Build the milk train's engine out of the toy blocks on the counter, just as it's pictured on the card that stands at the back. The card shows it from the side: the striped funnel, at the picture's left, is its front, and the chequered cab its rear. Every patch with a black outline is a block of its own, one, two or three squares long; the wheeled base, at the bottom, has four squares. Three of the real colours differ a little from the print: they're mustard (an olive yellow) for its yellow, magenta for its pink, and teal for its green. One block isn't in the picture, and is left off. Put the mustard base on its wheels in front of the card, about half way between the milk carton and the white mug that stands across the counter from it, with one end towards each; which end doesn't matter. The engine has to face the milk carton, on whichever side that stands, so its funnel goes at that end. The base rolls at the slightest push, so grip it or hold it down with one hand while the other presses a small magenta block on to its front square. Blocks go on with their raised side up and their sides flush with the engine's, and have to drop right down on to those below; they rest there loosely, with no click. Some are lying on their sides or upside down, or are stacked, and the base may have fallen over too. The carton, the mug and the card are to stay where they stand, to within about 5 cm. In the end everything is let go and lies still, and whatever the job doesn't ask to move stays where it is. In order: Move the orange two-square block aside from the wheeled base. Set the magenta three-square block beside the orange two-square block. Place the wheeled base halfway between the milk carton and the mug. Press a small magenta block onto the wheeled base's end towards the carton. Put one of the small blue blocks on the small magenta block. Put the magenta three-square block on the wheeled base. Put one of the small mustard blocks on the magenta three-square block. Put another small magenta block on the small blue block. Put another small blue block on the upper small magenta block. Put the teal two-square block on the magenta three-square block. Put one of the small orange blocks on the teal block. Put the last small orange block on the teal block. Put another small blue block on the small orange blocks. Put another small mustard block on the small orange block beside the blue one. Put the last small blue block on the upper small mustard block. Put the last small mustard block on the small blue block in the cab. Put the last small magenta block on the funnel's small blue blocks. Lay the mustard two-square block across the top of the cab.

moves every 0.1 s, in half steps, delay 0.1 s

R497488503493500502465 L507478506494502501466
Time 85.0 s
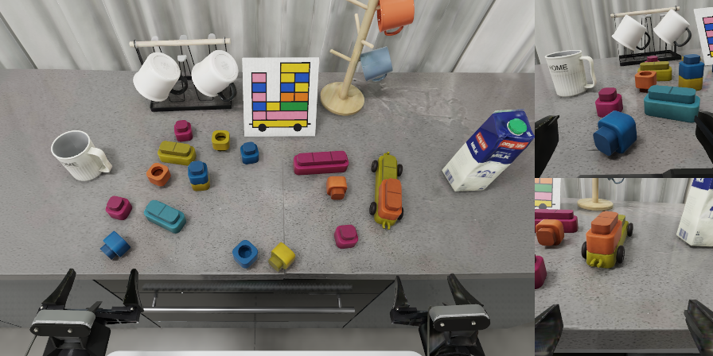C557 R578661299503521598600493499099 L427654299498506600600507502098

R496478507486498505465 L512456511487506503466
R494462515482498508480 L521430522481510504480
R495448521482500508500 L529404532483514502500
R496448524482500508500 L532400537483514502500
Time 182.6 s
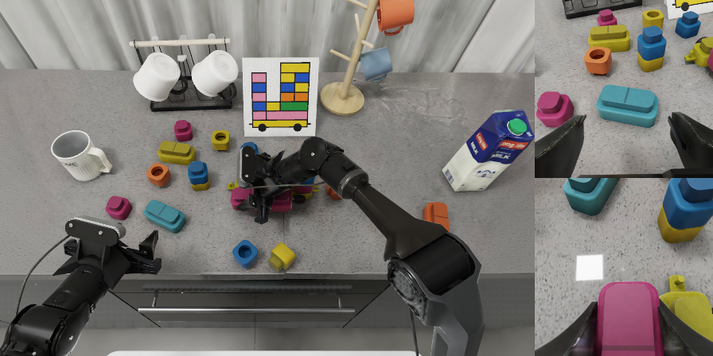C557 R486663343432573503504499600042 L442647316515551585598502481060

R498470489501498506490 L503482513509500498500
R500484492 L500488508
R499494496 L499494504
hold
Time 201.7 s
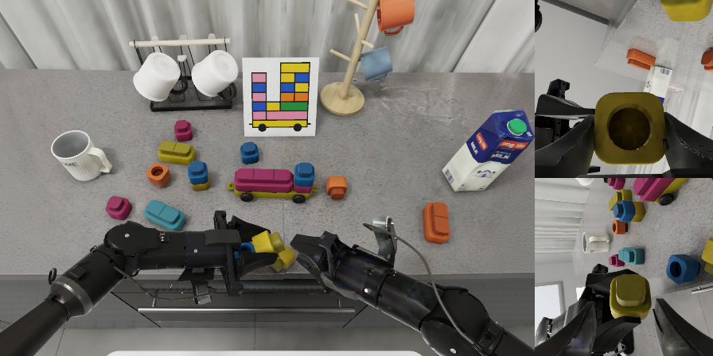C557 R515630301428541556539591483043 L504637304593534515474530592041

R460512527502500507495
R460524527
R468528523500500498500
R473526518499500498500
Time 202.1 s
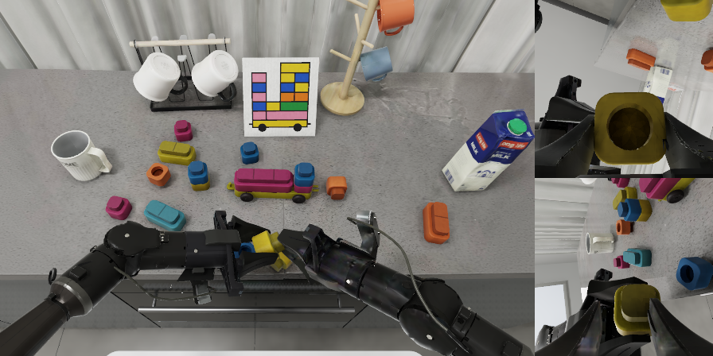C557 R508633305427539556536592483038 L504637304593534515474530592041

R483520512
R489510510
R494502507
R497500505
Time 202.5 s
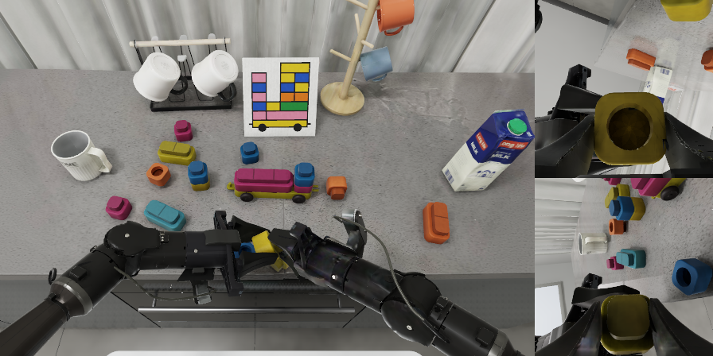C557 R505636307427541555537591481038 L504637304593534515474530592041

R497500503
R500500502502500499500
hold
hold
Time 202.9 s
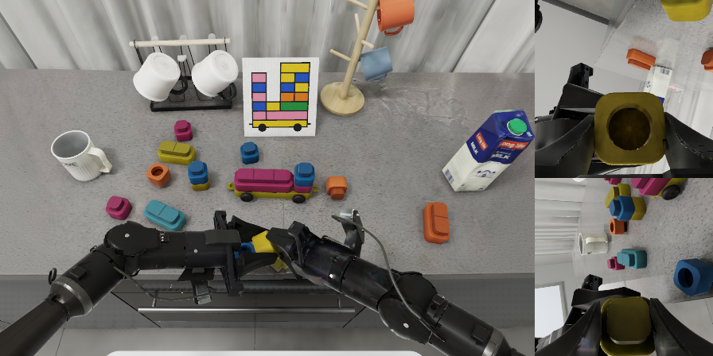C557 R505637307427541555537591481038 L504637304593534515474530592041

hold
hold
hold
hold
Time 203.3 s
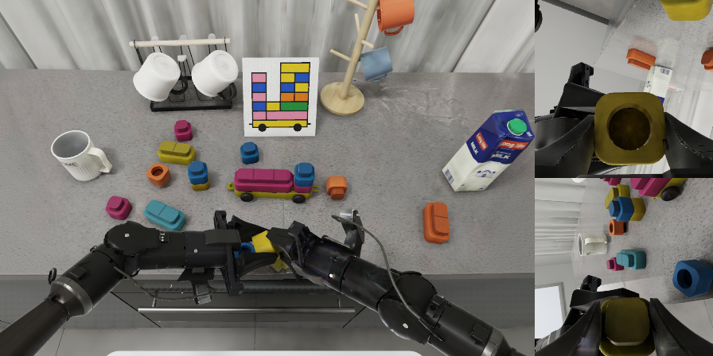C557 R505637307428541555538591481038 L504637304593534515474529592041

hold
hold
hold
R500498500502500500461
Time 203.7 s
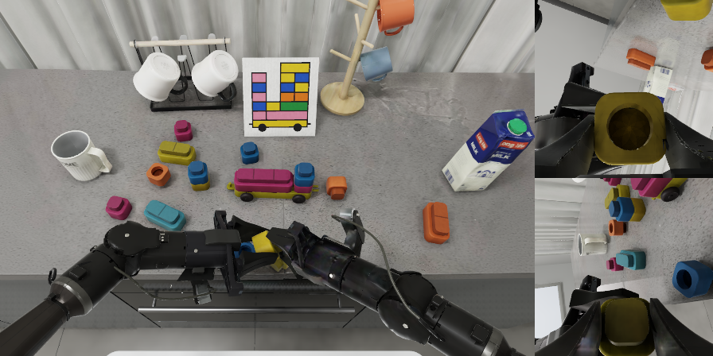C557 R505637307428541555538591482038 L504637304593534515474529592041

R500496500502500500461
R500500500500500500476
R502500500500500500476
R502500500500500500476
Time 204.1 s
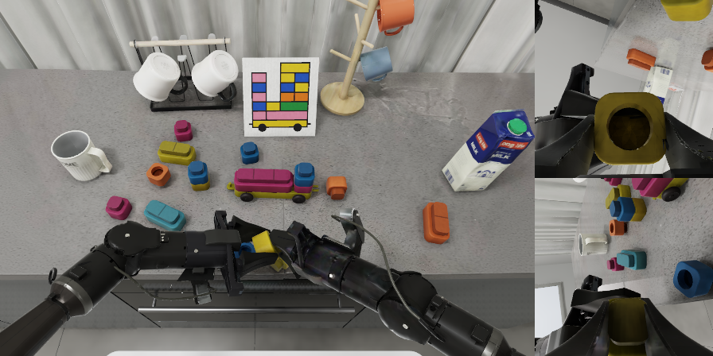C557 R505636307428541555538591482025 L504637304593534515474530592041

R500500498
hold
L500500500500500500524
L500500500500500500524
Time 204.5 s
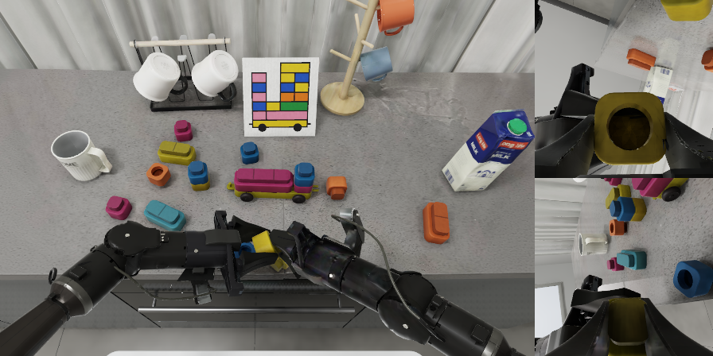C557 R505636307427541555538591482025 L504637304593534515474530592044

L500500500500500500520
hold
hold
hold
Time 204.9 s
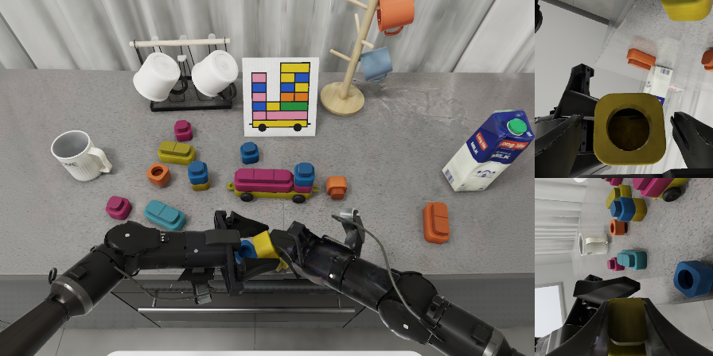C557 R505636307427541555538591482025 L504637304593534515474530592064

hold
hold
hold
L478490499
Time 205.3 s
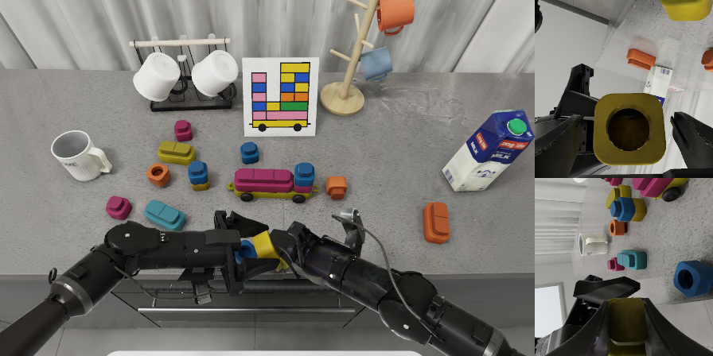C557 R505636307427541555538591482025 L504637304593534515474530592064

L456480495
L437482495506502508500
L434490492512506517500
R495504503501496494490 L446508501518510529500
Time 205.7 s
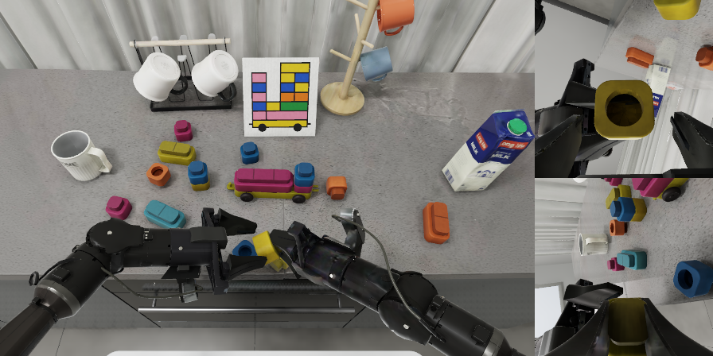C557 R505636307427541555538591482025 L496634304592536515475527593064

R489508503503494486490 L456522512520512538500
R482512508506488477490 L462530528521510542500
R476516513507488471490 L462536536520508544500
R477520517511486464490 L460540548520504544484
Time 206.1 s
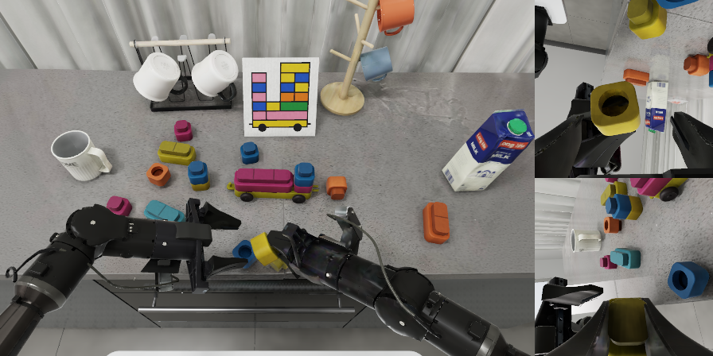C557 R503638308429547553547587486025 L490636306584552513480510597064

R478522521512486460490 L456540555522502544484
R485520527512490460490 L451538564524500545491
R489518530511492462490 L448536570526500545500
R494516534511494462490 L445534573528500546500
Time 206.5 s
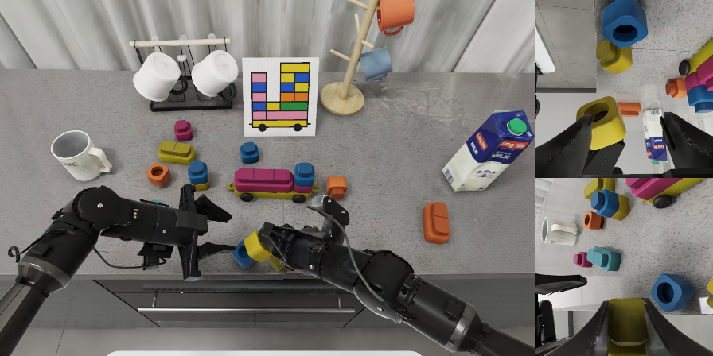C557 R501642312437559551566575495025 L483641313571569516484494598048

R498514534511496462490 L442532577530500544500
R501512537513498462490 L440530578532502545500
R505508540515500464490 L439528582536502546500
R510504542517500465490 L438524586538504546500
